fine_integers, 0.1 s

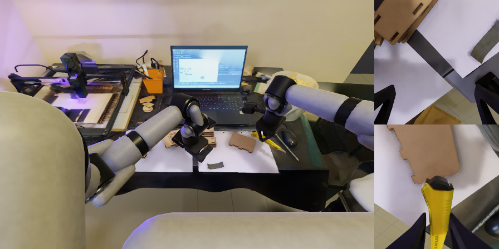R 519 -233 81, -1 0 -100, 71 -71 -1, 25. L 461 41 64, 8 -8 -99, -69 -72 0, 89. Base. Camera 63 60 624, 70 0 -72, 0 -100 0
51946,-23307,8054,-28987,-12009,101,2520,46093,4089,6407,28659,-11548,1676,8903,0,0,0

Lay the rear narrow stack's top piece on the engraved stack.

52085,-23403,8069,-29412,-11097,68,1465,45907,3455,6300,28774,-11796,1127,9000,-1,0,-2
